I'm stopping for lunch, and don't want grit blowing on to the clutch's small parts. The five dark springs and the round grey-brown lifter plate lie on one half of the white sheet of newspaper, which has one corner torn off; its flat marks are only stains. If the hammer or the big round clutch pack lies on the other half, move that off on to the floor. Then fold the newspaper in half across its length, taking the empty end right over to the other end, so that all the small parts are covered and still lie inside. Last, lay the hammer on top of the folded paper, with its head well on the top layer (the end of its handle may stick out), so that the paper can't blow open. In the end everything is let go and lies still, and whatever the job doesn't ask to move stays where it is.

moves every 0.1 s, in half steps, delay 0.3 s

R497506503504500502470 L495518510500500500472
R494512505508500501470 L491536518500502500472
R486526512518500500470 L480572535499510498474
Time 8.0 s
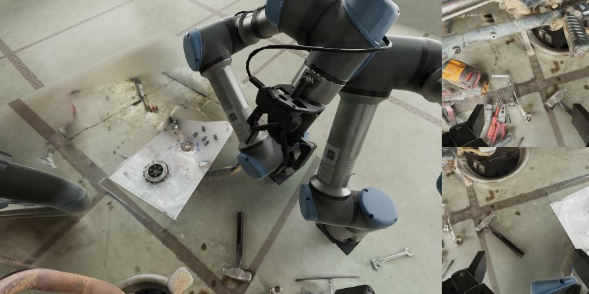C559 R525608303463589472441501581088 L551611221462589474440498580088

R479536515524502498485 L475592545496518495489
R465550517530500495500 L468618558495536491500
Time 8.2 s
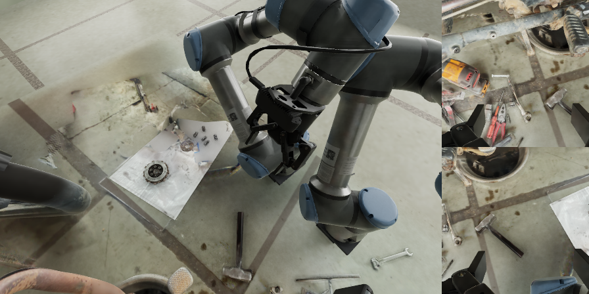C559 R525608303463589473441500581080 L550612222462589474440498580079

R458558515530500493500 L465626561492548488500
R442564512529498488500 L464632562490568485500
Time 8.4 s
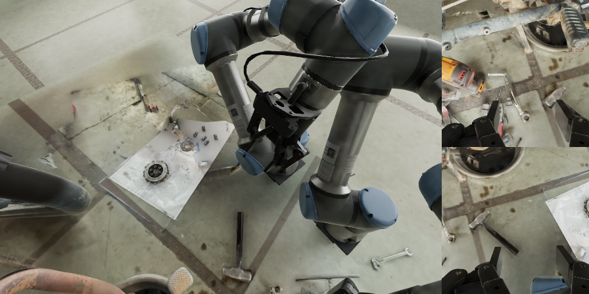C559 R523611304463590478441495581058 L549619225462589475443499582060

R437566512530498485500 L464630559489578483500
R419568513524498482500 L467622554489588481500
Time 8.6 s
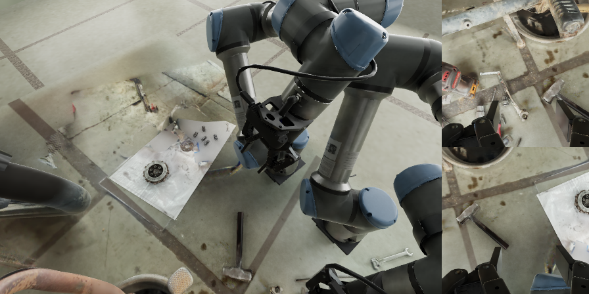C559 R520615306464592487441488580058 L546630230462590478453502588060

R412572514520498480500 L469614550488588479500
R396576523513496478500 L472604545488590479500
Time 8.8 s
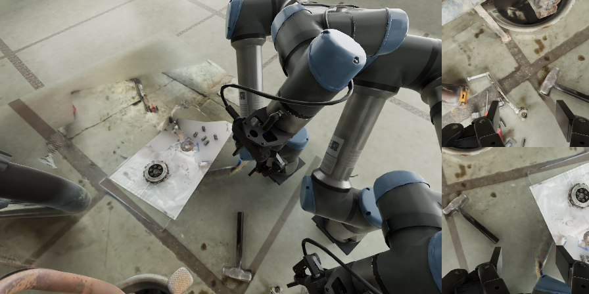C559 R515621307468595496440483578058 L543642236462591483473507596060

R387578528510496478500 L474600540488588479500
R380578538506496479500 L474594538488588479500
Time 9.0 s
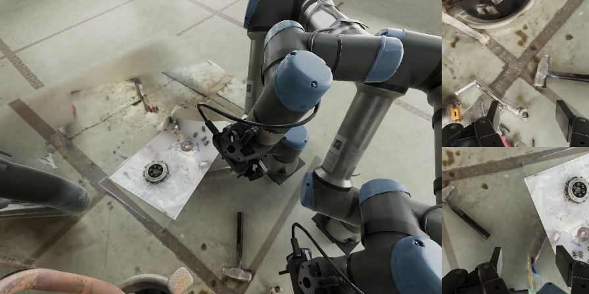C559 R508627308473596503439481577058 L540653240464593490501511599060

R380578541503496482500 L476592536488588479500
R382580550500496484500 L476590533488590479500
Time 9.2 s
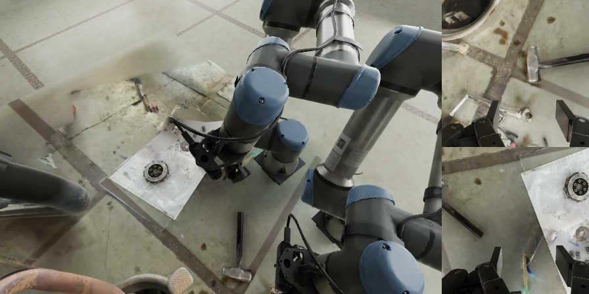C559 R498634310480598506436482575058 L537662244468595496529514595060

R385580553500496487500 L476592531489590481500
R387580559498496488500 L473594530488590479500
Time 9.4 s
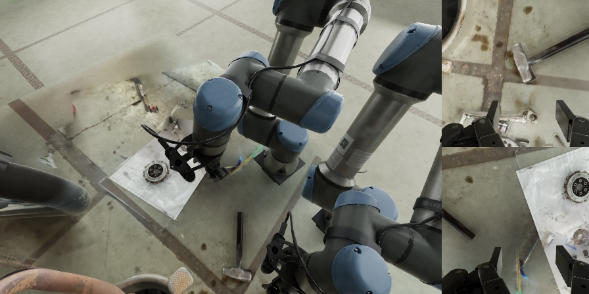C559 R487641313486599508435485574058 L535671248474596500555515582060

R390580562497496490500 L473596530488588479500
R392580565494498492500 L469610532488586479500
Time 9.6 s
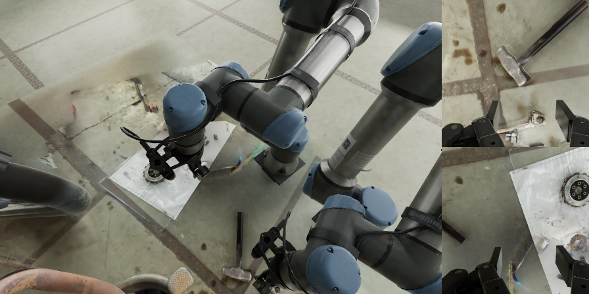C559 R477648318491599508433488573058 L533679251481598503577513563060

R397584567495498494500 L464620528489584481500
R401588568496498495500 L461628525494558487500
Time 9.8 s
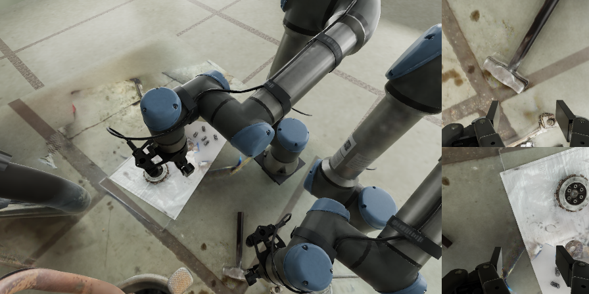C559 R467656323494600507431491572058 L531687253488599504592510538060

R403592572496496495500 L460624521496532493500
R409596569495498497500 L468596512499508498500
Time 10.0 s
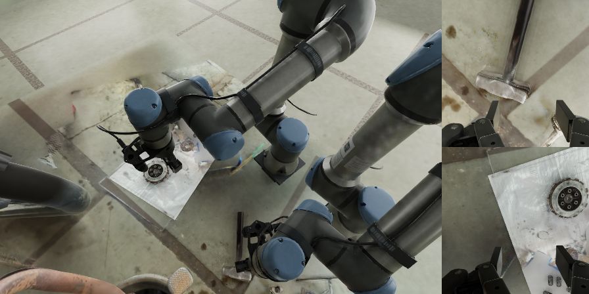C559 R457663329497600505431494572058 L528697256495600502599505512060

R412600569495498497500 L477574507
R421608564 L488534502
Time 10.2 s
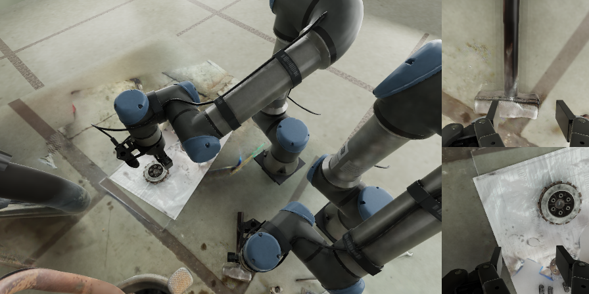C559 R448671335498600504430496571058 L524709258500600500600500494060

R422612563497498500500 L496516501
R433622554
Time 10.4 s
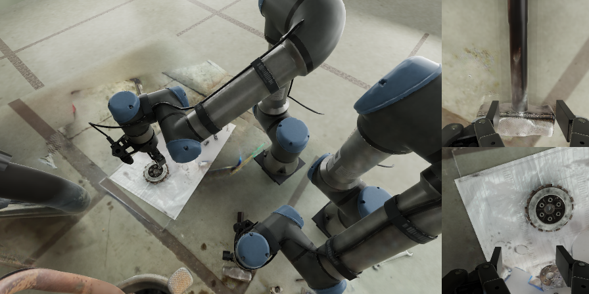C559 R440680342499600502429498571058 L521718259500600500600500491060

R436628549497498500500
R453628534
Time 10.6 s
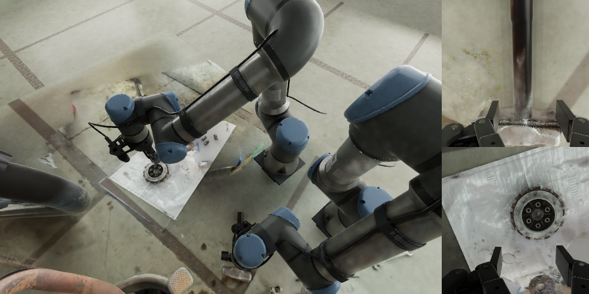C559 R433690347500600502429499571058 L520721259500600500600500491060

R463624524
R481596511
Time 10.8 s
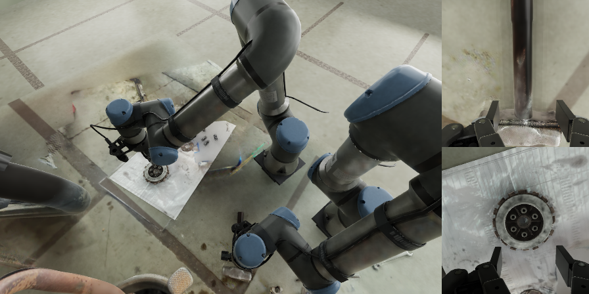C559 R427701352500600501429499570058 L520721259500600500600500491060

R490572503
R497534500
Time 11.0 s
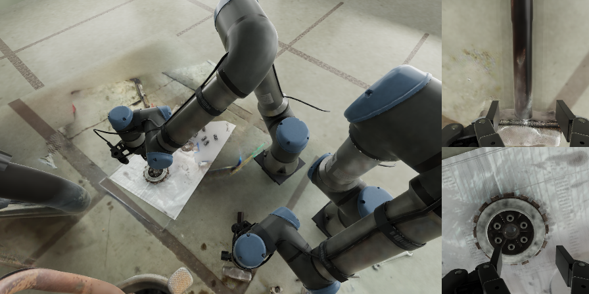C559 R423713355500600500429500570058 L520721259500600500600500491060

R500516500
hold
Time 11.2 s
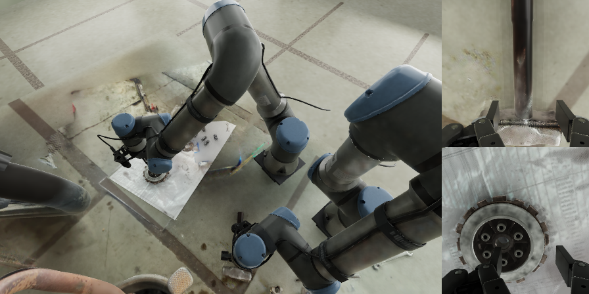C559 R421721356500600500429500570058 L520721259500600500600500491060

hold
R501502502
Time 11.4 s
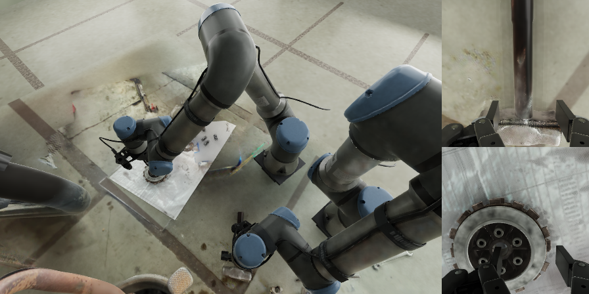C559 R421724356500600500429500570058 L520721259500600500600500491060

R500504503
R500506503
R500508503
R500506503
R500506503
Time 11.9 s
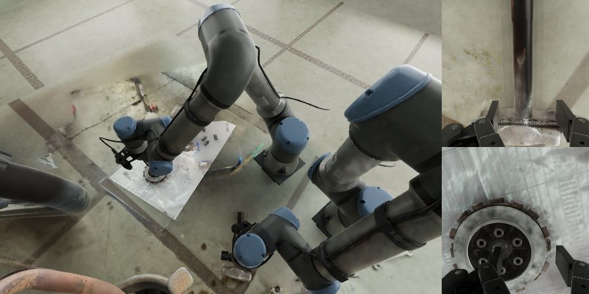C559 R421725356500600500429500570058 L520721259500600500600500491060

R501506504
R500506503
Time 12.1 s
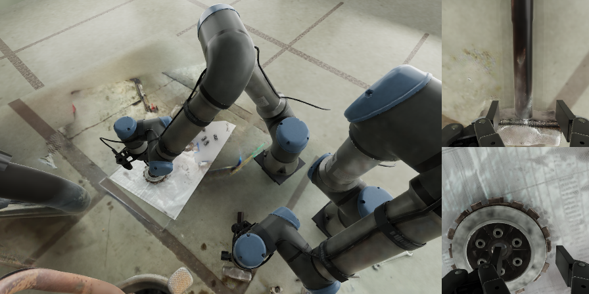C559 R421725356500600500429500570058 L520721259500600500600500491060

R500506503499498498500
R501506502
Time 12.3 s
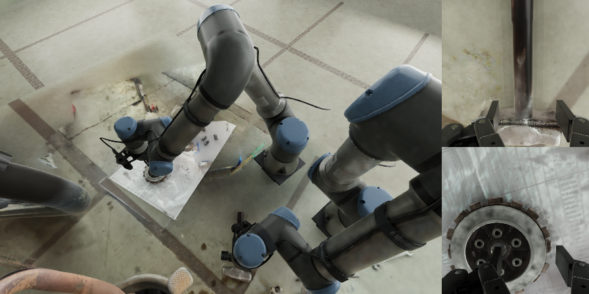C559 R421726357500600500429500570058 L520721259500600500600500491060

R500506503
R500506503
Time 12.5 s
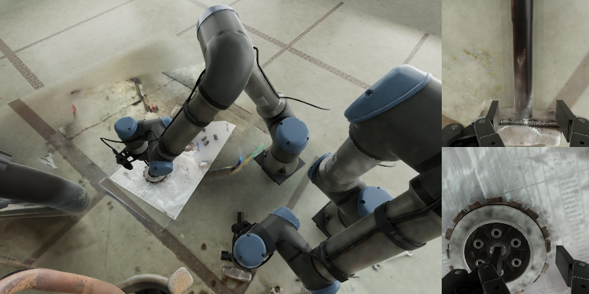C559 R421726357500600500428500570058 L520721259500600500600500491060

R500506503
hold
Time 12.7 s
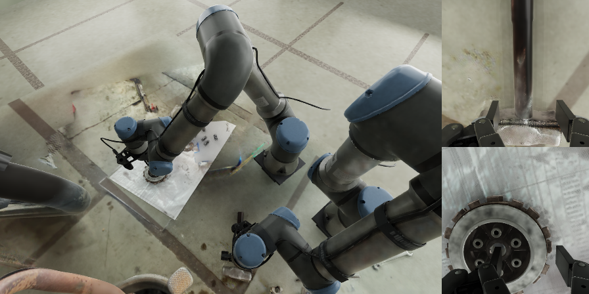C559 R421726357501600500428501569058 L520721259500600500600500491060

R501504502
R501506502
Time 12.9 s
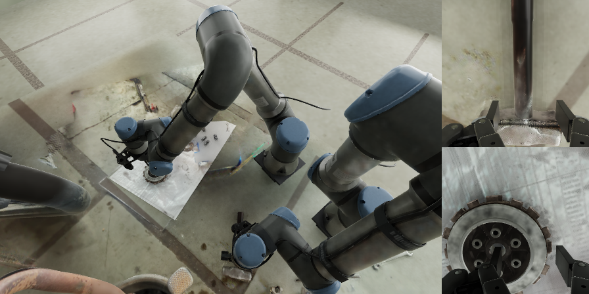C559 R421727357501600500428501569058 L520721259500600500600500491060

R500508500
R500508500
R500506500
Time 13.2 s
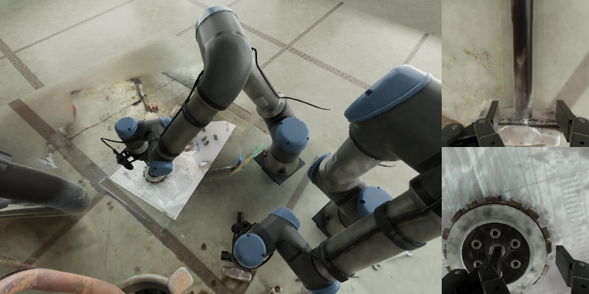C559 R421727357501600500428501569058 L520721259500600500600500491060

R500506500
R500504500
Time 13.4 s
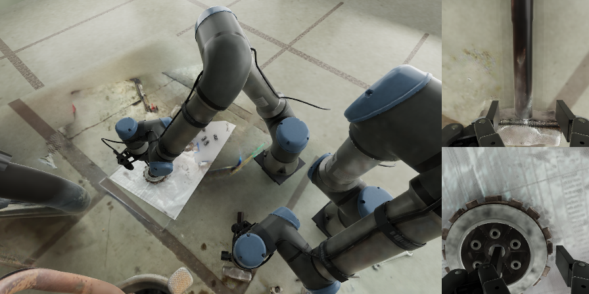C559 R421728357501600500428501569058 L520721259500600500600500491060

R500506500
R500504500
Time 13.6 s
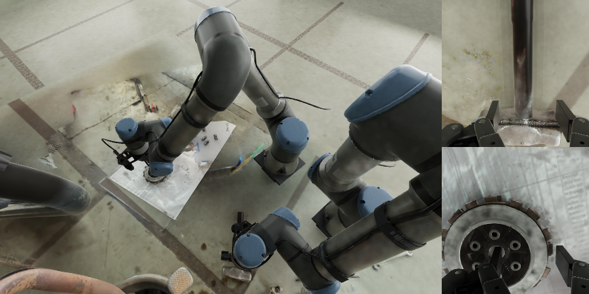C559 R421728357501600500428501569058 L520721259500600500600500491060

R500506500
R500506500
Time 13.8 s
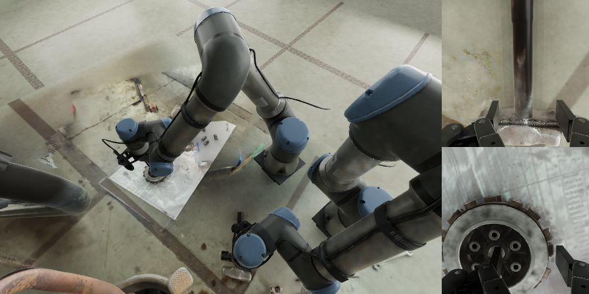C559 R421729357501600500428501569058 L520721259500600500600500491060

R500508500
R500506500
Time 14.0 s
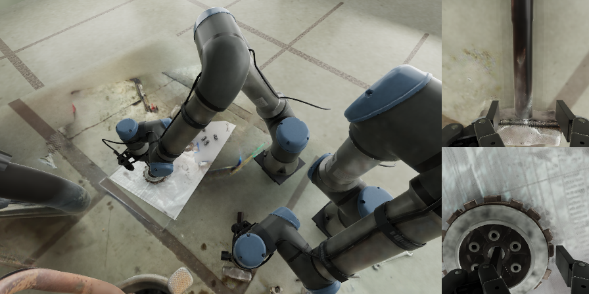C559 R421729357501600500428501569058 L520721259500600500600500491060

R500504500
hold
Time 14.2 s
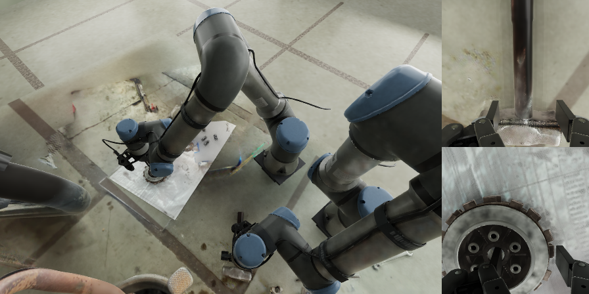C559 R421730357501600500428501569058 L520721259500600500600500491060

hold
hold
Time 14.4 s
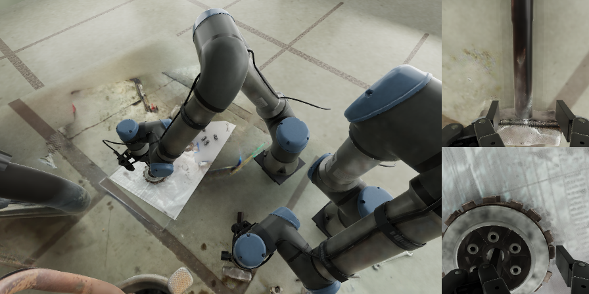C559 R421730357501600500428501569058 L520721259500600500600500491060

R500500500500500500460
R500500500500500500460
R500500500500500500460
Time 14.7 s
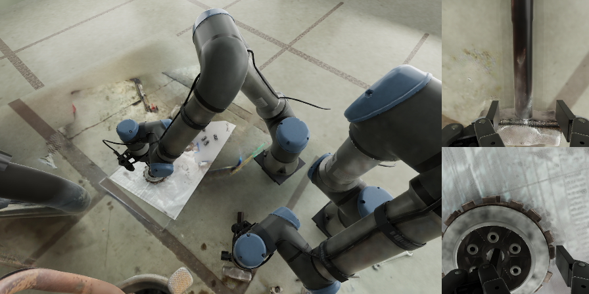C559 R421730357501600500428501569058 L520721259500600500600500491060

R503496503503500500460
R501492502501500502461
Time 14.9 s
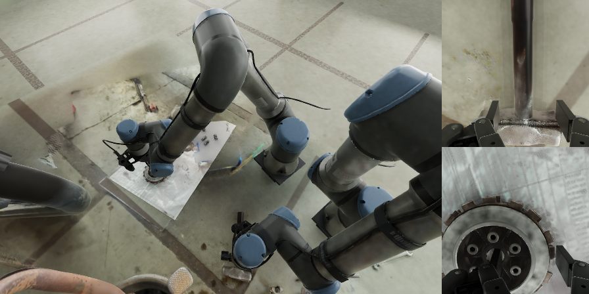C559 R421730357501600499428501569051 L520721259500600500600500491060

R501492502501500502461
R500492500500500500461
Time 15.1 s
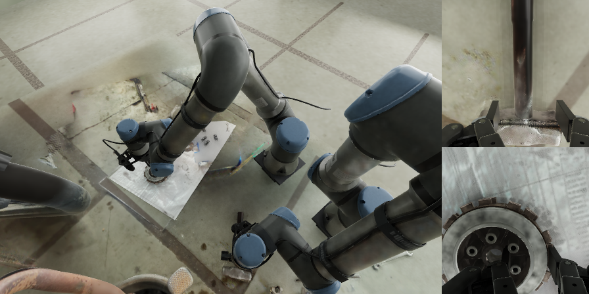C559 R421730357501600499428501569039 L520721259500600500600500491060

R497494500
R497494500
